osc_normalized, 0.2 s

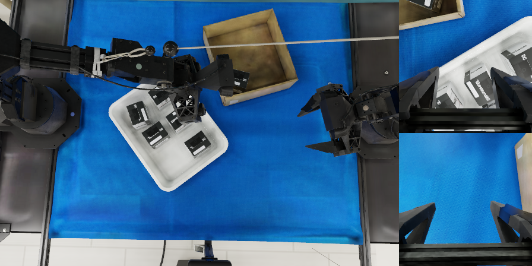R -55 -226 163, -12 56 -82, 98 22 1, 69. L 27 35 127, 5 -29 -95, -99 -12 -2, 64. Camera -199 18 877, 18 1 -98, 3 -100 -1

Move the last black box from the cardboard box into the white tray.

[0.000, 0.000, 0.000, 0.000, 0.000, 0.000, -0.99, 0.101, -0.147, 0.008, 0.031, -0.002, -0.156, -0.83]
